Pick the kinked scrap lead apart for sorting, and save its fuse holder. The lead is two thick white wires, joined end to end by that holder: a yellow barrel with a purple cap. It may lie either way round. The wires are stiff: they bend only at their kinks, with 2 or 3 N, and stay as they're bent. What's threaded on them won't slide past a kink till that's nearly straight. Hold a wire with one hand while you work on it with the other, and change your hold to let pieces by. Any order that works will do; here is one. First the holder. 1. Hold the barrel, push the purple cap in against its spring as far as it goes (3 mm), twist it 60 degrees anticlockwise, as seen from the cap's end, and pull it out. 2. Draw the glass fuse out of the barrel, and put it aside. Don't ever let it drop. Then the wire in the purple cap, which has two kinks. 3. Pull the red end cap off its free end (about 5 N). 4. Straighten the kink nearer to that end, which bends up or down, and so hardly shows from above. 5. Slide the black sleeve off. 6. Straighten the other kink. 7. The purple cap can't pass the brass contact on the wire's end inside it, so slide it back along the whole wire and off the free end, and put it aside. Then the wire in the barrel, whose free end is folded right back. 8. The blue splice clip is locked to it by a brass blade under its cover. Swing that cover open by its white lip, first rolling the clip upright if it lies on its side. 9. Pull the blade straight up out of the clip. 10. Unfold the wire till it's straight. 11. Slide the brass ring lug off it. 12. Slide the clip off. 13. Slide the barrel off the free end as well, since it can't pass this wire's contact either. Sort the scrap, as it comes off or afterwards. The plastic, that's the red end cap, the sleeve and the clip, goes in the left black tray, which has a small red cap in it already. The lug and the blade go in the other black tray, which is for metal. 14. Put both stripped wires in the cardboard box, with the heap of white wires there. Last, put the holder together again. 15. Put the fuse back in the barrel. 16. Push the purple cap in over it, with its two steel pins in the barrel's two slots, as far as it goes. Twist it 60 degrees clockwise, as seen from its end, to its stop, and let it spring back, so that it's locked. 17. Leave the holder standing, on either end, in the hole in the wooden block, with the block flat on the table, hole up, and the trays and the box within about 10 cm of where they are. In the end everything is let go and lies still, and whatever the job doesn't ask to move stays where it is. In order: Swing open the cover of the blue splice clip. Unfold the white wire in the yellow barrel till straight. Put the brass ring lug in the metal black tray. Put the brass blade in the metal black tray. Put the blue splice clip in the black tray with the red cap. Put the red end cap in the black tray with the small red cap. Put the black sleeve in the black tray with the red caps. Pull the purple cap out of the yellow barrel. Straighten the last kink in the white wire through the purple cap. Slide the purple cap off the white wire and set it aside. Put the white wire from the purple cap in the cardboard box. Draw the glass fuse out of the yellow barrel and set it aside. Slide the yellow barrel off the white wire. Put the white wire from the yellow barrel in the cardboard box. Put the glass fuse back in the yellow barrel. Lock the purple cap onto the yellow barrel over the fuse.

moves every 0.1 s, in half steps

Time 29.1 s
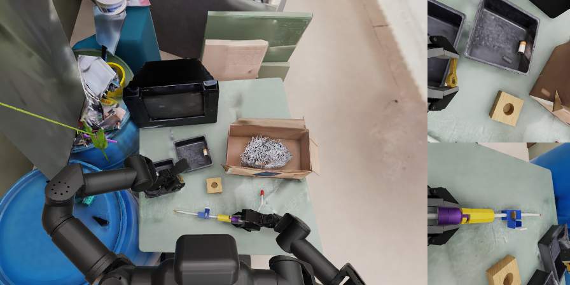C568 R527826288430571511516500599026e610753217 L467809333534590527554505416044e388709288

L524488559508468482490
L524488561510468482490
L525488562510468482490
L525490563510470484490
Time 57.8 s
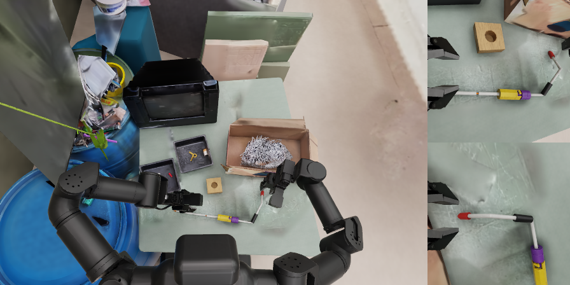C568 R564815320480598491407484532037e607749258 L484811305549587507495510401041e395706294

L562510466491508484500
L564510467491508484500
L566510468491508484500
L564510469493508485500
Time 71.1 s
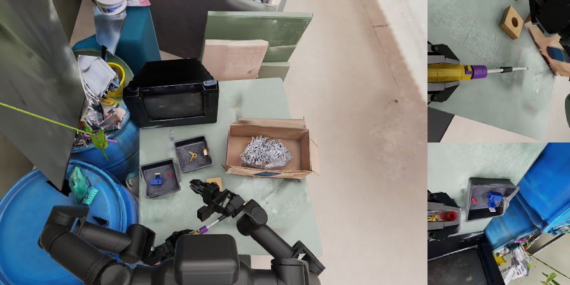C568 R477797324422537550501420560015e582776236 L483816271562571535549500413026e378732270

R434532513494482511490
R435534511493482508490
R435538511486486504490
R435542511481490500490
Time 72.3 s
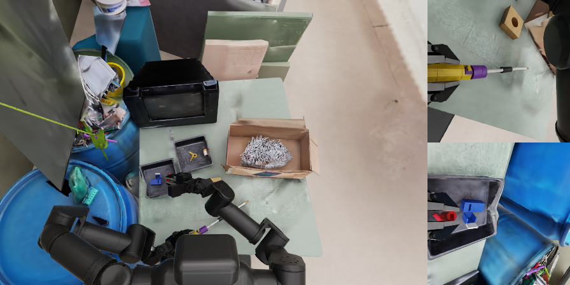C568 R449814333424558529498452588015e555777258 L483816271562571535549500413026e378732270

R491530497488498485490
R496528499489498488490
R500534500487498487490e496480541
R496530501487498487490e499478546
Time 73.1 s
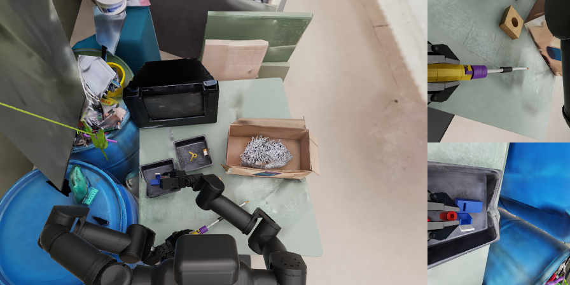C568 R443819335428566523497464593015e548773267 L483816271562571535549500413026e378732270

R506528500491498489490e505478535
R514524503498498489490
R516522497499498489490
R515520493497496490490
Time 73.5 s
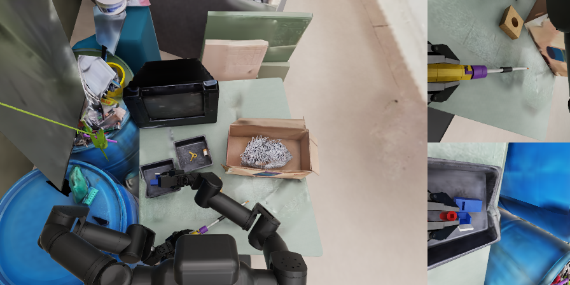C568 R443820336429567522496465594015e548770270 L483816271562571535549500413026e378732270

R515518493497496490490
R515518494498498493490
R515520494498498493490
R512516496498498495490
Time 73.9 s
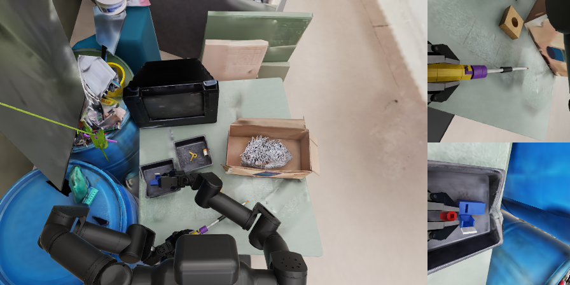C568 R444821335431569521495466594015e548770270 L483816271562571535549500413026e378732270

R509508499
R506504500
R503502499
hold
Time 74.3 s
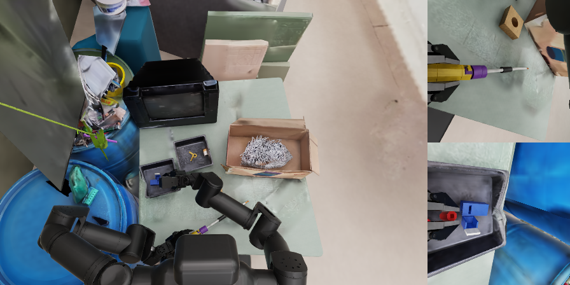C568 R445822335431570521494466594015e548770271 L483816271562571535549500413026e378732270

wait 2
R500500500500500500520
R500500500500500500520
R500500500500500500516
R500500500500500500505
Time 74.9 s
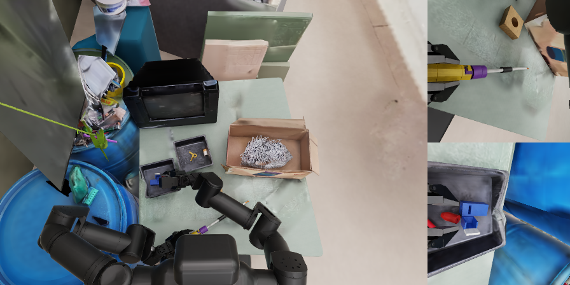C568 R445822335431570521494466594032e548770271 L483816271562571535549500413026e378732270

hold
hold
hold
R520480490500498494500
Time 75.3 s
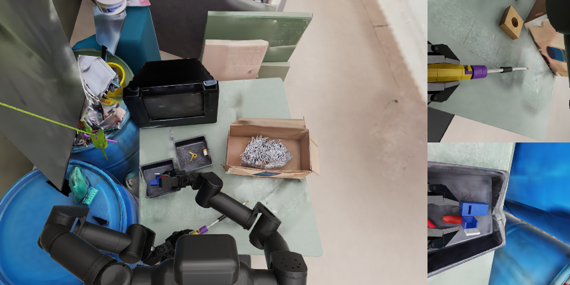C568 R445822335432571520493467594033e549770271 L483816271562571535549500413026e378732270

R541462478498494487500
R552452478500492483500
R555456476500492481500
R557464471501490477500e548470531
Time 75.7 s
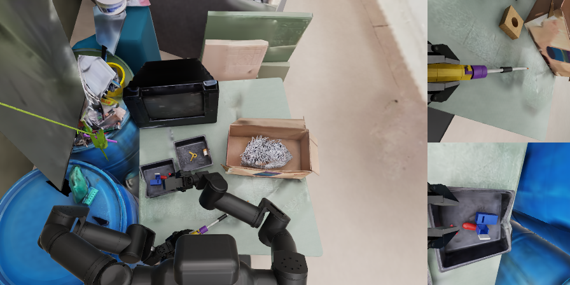C568 R456814329441579515484470594033e557768273 L483816271562571535549500413026e378732270

R558472467500488475500e544464538
R534484480501492484500
R532490479501492479500
R548496464498488470500
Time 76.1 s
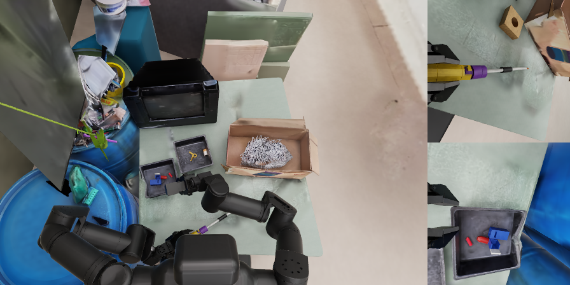C568 R465811323454588510473476593033e563762279 L483816271562571535549500413026e378732270

R552492461499484466500
R552498461498484463500
R552498461499484466500
R553496461498484470500
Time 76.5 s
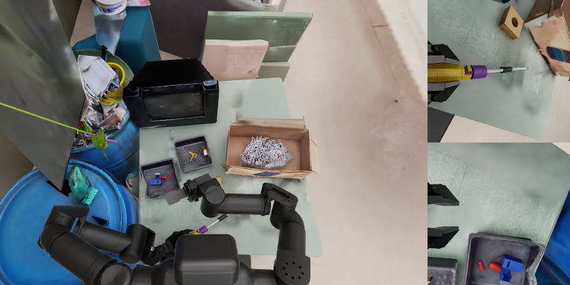C568 R478811312479598502456489589033e566754286 L483816271562571535549500413026e378732270

R557496458497486478500
R558496461496488486500
R559500459493490496500
R558500461492490504500
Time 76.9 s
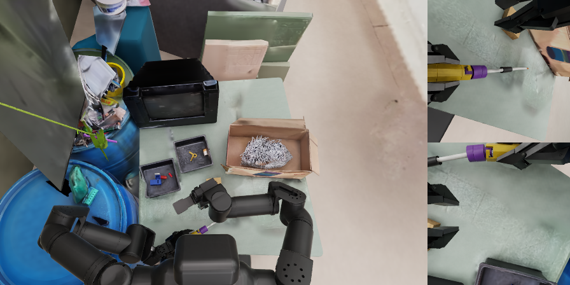C568 R488811305484599497449494586033e574750286 L483816271562571535549500413026e378732270

R559498459491492514500
R558492461491496520500
R540494476493500514500
R540498476494500513500
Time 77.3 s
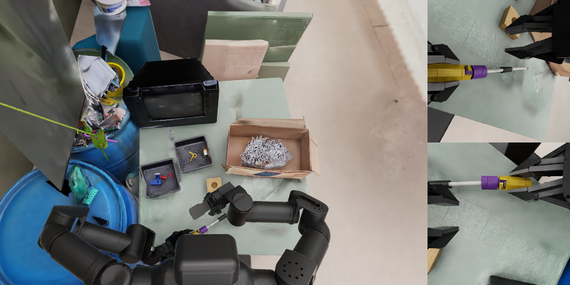C568 R498810298474596491447494585033e590750277 L483816271562571535549500413026e378732270

R551498469494496517500
R546502478494500511500
R546506482496500507500
R552508478497498508500
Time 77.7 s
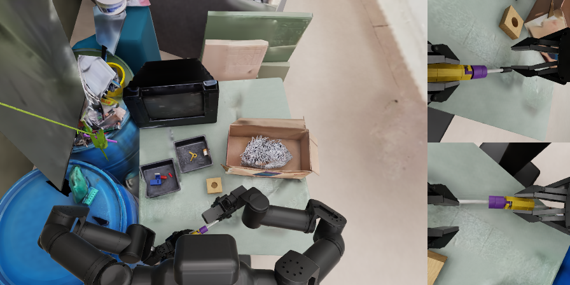C568 R507810293467593487446493584033e601748268 L483816271562571535549500413026e378732270

R545508486
R524522491
R517532493
R525538494
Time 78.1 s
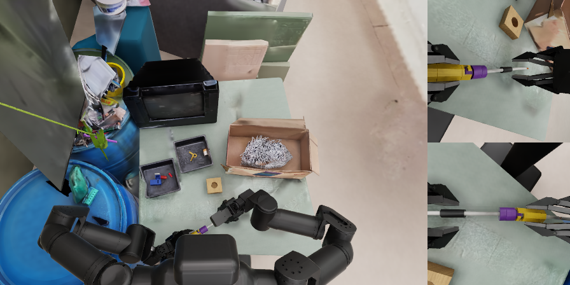C568 R513815290466593487446492584033e606747262 L483816271562571535549500413026e378732270

R511532498
R503530499
R496524499
R496520499
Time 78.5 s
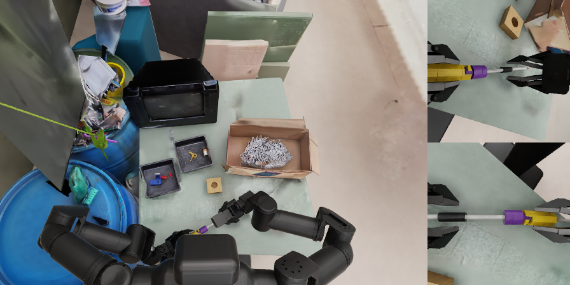C568 R514820290466593486446493584033e606748261 L483816271562571535549500413026e378732270

R497518501
R498518499
R498516499
R496516499
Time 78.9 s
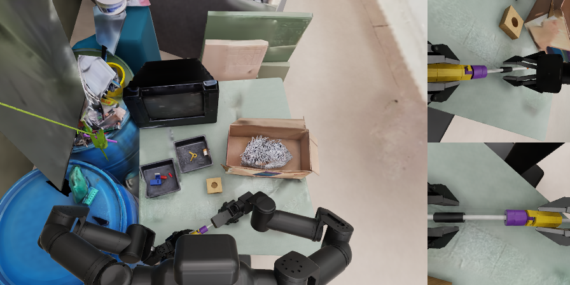C568 R513823290466593487446493584033e606749261 L483816271562571535549500413026e378732270

R498512499
R500506500
hold
hold
hold
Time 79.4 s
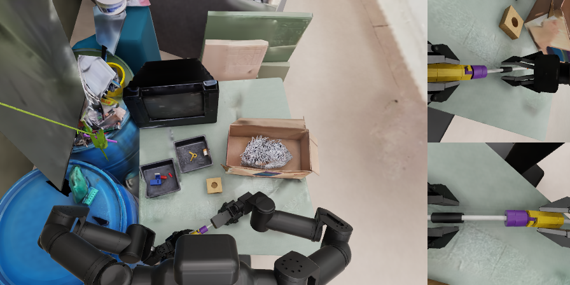C568 R513824290466593486446493584033e605749261 L483816271562571535549500413026e378732270

R499500504499500504466
R498498506498500506466
R502498507499502502478
R501500504499502502484
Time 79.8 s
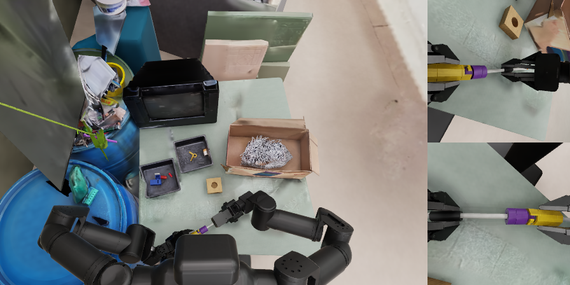C568 R513824290464592486447492584016e606749260 L483816271562571535549500413026e378732270

R522506516499500502484
R545512530500500500484
R562514542501504496490
R558510541504502495490
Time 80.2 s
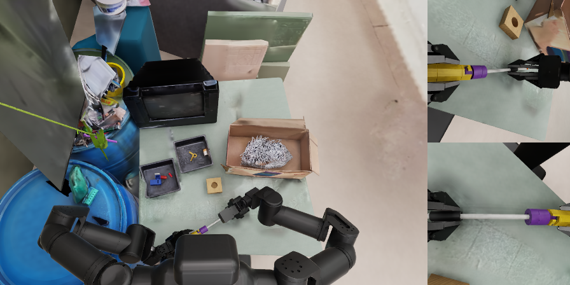C568 R521826296465593486447493584016e608746259 L483816271562571535549500413026e378732270

R560506542507502492490
R560504542508502490490
R560500542506502489490
R560498542508502490490
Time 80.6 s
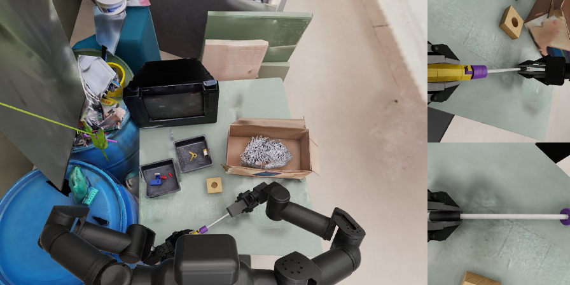C568 R533827303472595491447492584016e611742258 L483816271562571535549500413026e378732270

R558498541507502492490
R558498539504500495490
R560498542
R562498542501502498490
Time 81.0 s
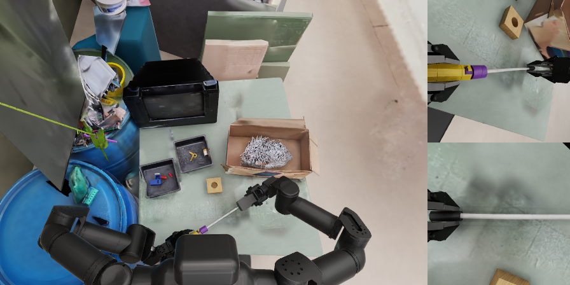C568 R545827311475597493446492584016e613738258 L483816271562571535549500413026e378732270

R558488539
R553478537
R524458521501512511490
R497444503499524521490
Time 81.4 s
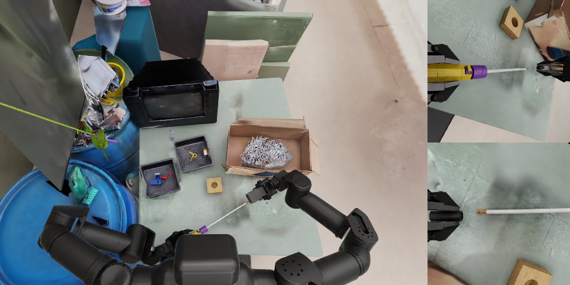C568 R552822316470595494453490588016e616735256 L483816271562571535549500413026e378732270

R467442491498528525490e521486465
R450446487495528526490e514492471
R435456486495526526490
R436464491497524522490
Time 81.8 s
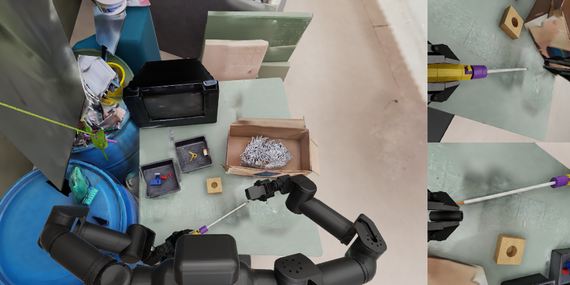C568 R542812314453588500474486596016e618733252 L483816271562571535549500413026e378732270

R450476491499514516490
R449484506499510515490
R441486518497514514490
R428488524497514514490
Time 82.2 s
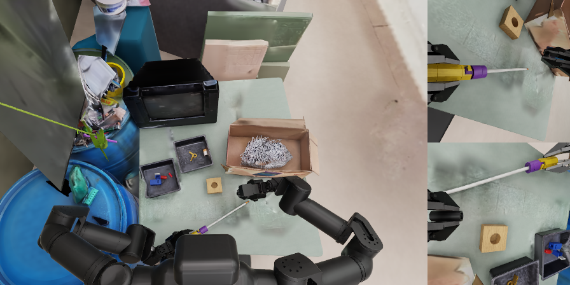C568 R530809316444583504487486598016e616737254 L483816271562571535549500413026e378732270

R429490528499512515490
R429492528499510515490
R435496530498512512490
R431494529498512512490e461548522
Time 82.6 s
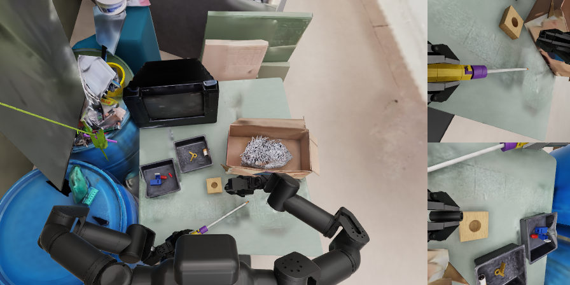C568 R518808321439579508495486599016e610743259 L483816271562571535549500413026e378732270

R431494529498510512490e457548519
R430494525501508511490
R432494525501508509490
R429492522501506509490
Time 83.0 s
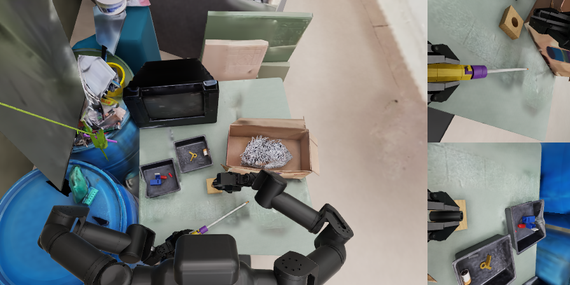C568 R504808326434575512502486599016e602751263 L483816271562571535549500413026e378732270

R429492522501506509490
R428492518502504507490
R428492513502502505490
R427492511505498504490
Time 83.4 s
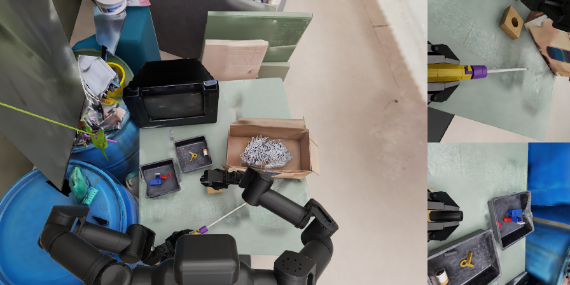C568 R490806330432572515505484599016e592757269 L483816271562571535549500413026e378732270

R427494509506498502490
R428494507506498502490
R427492504506496502490
R428496507506496502490
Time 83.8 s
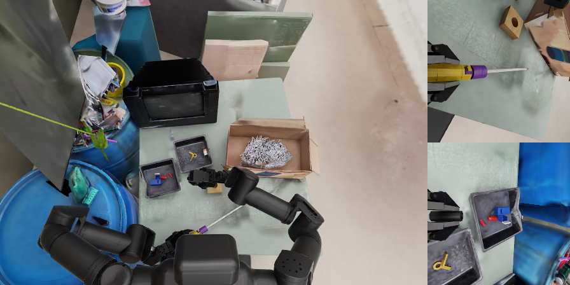C568 R475805331431570517503480598016e582760274 L483816271562571535549500413026e378732270

R426500506506496502490e439518517
R430512506506496500490e439518513
R432522502
R437536504502498501490
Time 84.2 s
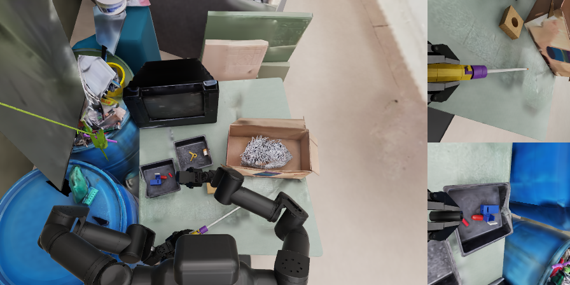C568 R462809333431570518501476597016e570763276 L483816271562571535549500413026e378732270

R441542505504496501490
R452544505
R461538503
R467530504502500501490
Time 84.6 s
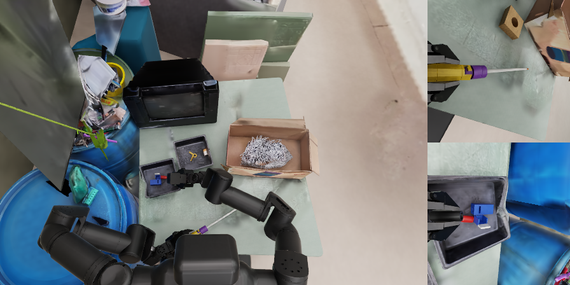C568 R453816334430569518500474597016e561764277 L483816271562571535549500413026e378732270

R481518500
R484516499
R484516503
R481514500e486492510
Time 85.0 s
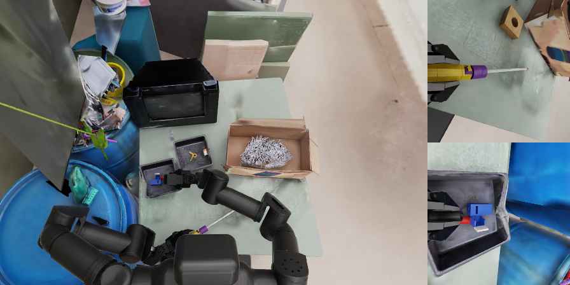C568 R449820334430569519500474597016e557765277 L483816271562571535549500413026e378732270

R485512499e492490512
R489508502502498501490
R487508502
R487510502
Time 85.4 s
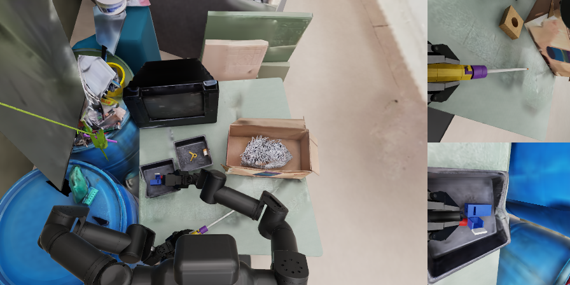C568 R447822334430569519500474596016e555764279 L483816271562571535549500413026e378732270

R487508502
R493504502
R496500501
hold
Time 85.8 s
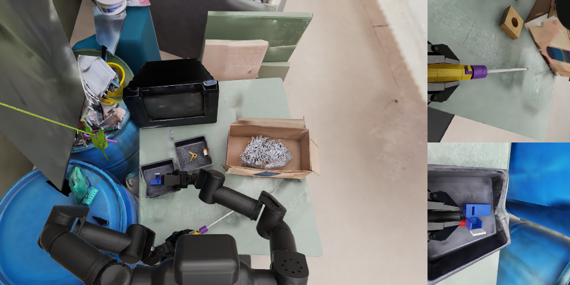C568 R446823335430569519500474596016e554764279 L483816271562571535549500413026e378732270

hold
hold
hold
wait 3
R500500500500498500526
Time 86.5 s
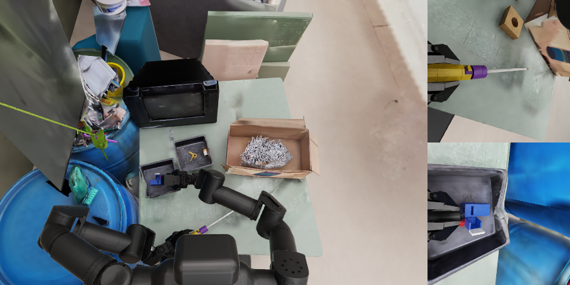C568 R446823335430569519499473596018e554764279 L483816271562571535549500413026e378732270

R500500500500498500526
R500500500500500500522
R501500498500500500506
hold
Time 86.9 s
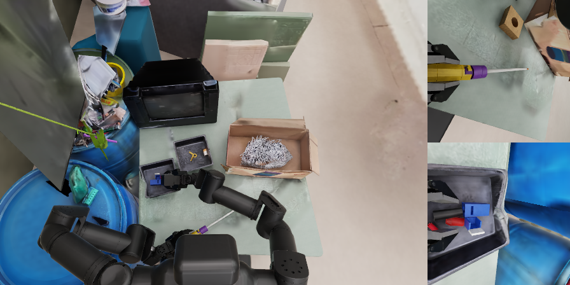C568 R446823335430569518499473596040e554764279 L483816271562571535549500413026e378732270

hold
hold
R518478491498500499500
R535454484496500499500
R543442485494500498500
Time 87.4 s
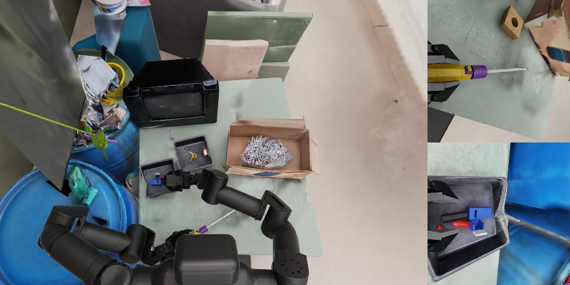C568 R450818332431570516499476597040e560763279 L483816271562571535549500413026e378732270

R545442486494498500500
R549452481494498500500
R556464477494500498500
R558476467492500497500
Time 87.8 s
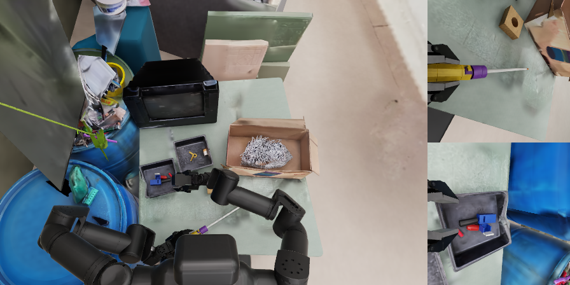C568 R461810327432572512498481598040e571761278 L483816271562571535549500413026e378732270

R559486463490498499500
R561492464490498499500
R564492469492500497500
R563492471492500497500
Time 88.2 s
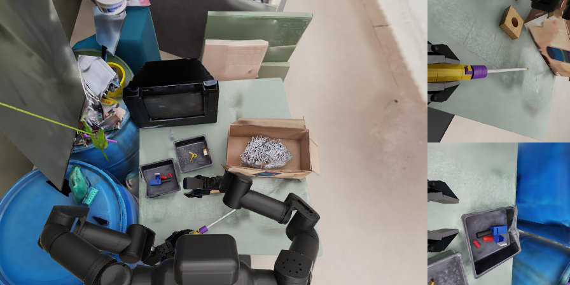C568 R473808320433574506496488599040e582759274 L483816271562571535549500413026e378732270

R562492473492500497500
R564492473494500498500
R564490473494498500500
R564488473494498500500 L519496517501512496490
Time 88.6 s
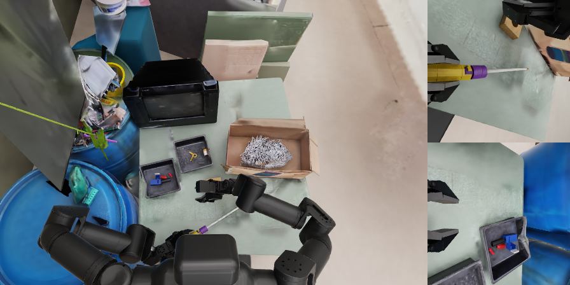C568 R486807314433575501495494600040e593756269 L484816271563570533547500412026e378732271

R563488475494500498500 L541494533503522491490
R563486471494500498500 L550492551506526489490
R563486471494500498500 L549494548506526489490
R537492483 L529494533504514493490
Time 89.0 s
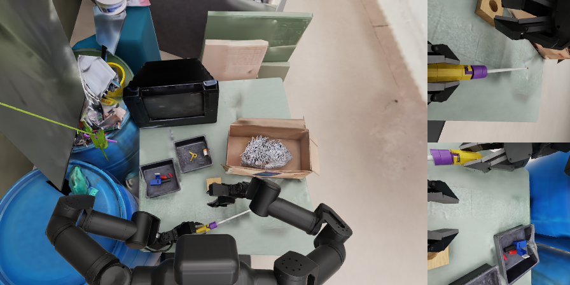C568 R499805308435576498495498600040e603750262 L493815279572565523531499405026e383731278

R538492481498500499500 L528496531504514495490
R550488471496498501500 L540496533503524492490
R543492481 L531494534504516493490
R538492477 L528494535504514493490
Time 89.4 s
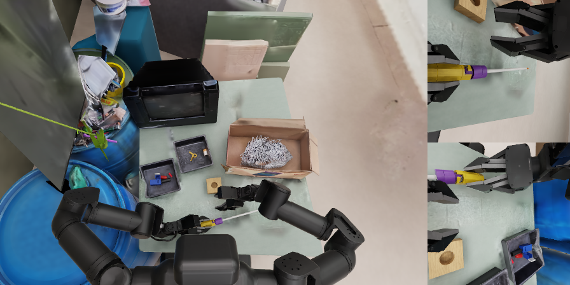C568 R507803303435576496494500600040e610746257 L499814283578561514519498402026e387730283

R545490462 L539494534503522492490
R539496473498502499500e528480463 L531494534504516493490
R536498468e526478462 L533494534504516493490
R541498461 L538496532503520492490
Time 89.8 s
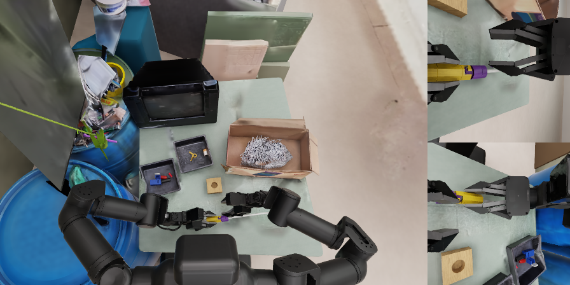C568 R515802297435575496495501600040e616740249 L506813289582557503505499400026e392730287

R536500470 L531494532504514493490
R527512477 L511498517503504497490
R523520482 L502500505
R520520486
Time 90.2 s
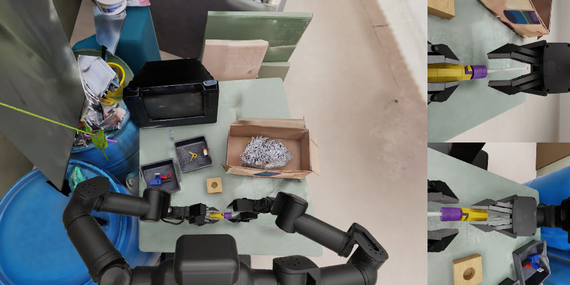C568 R520804292435575496495501600040e619736244 L509813292583555501501500400026e394730289

R504520493
R496522499
R492522499
R492518499
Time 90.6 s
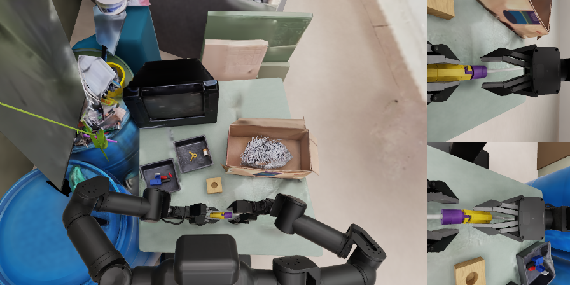C568 R520808291435576496495501600040e619737244 L509813292583555501501501400026e395730289

R494514500
R494512500
R496512501
R494512500
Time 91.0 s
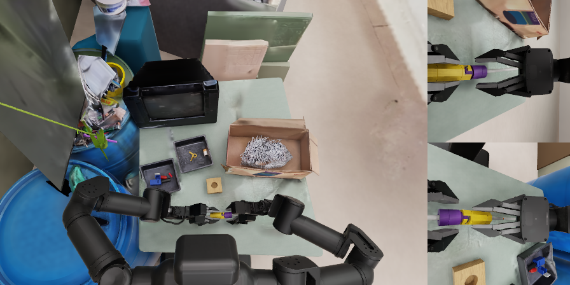C568 R519811291435576496495501600040e618739244 L509813292583555501501501400026e395730289

R496512501
R497506501
hold
hold
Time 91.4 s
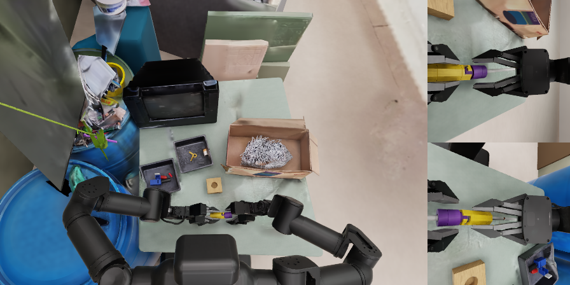C568 R518812291435576496495501600040e617740244 L509813292583555501501501400026e395730289

hold
R497500503503500499460
R494500506503498499460
R495498502501498498471
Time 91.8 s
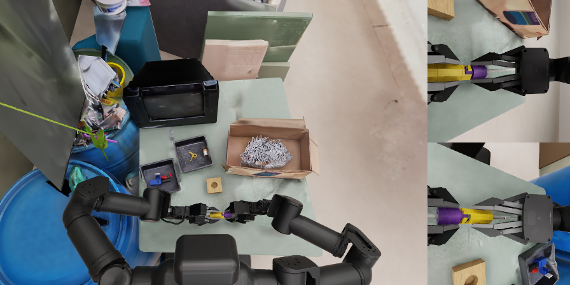C568 R518812292436576496495501600026e617740245 L509813292583555501501501400026e395731289

R496498501500500500475
R494498500501502496475
R492496499501502490475
R492496499503502486490
